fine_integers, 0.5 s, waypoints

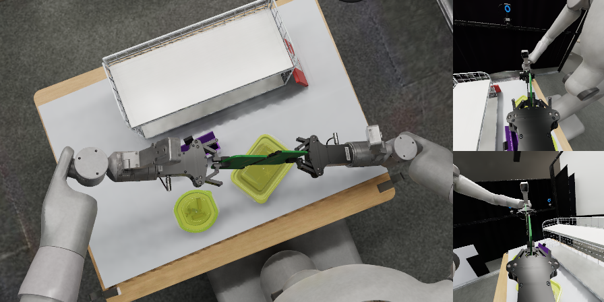R 300 -71 238, 30 91 29, 95 -27 -15, 4. L 342 67 321, -31 -90 -29, -95 28 15, 4. Camera 285 88 1378, 7 -3 -100, -38 -92 0
29995,-7103,23800,-12166,-7438,-14700,385,34200,6701,32135,12428,-14834,7411,379

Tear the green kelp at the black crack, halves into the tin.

30062,-9249,23164,-13680,-7466,-14682,0,34928,7214,30695,13645,-15711,7091,0
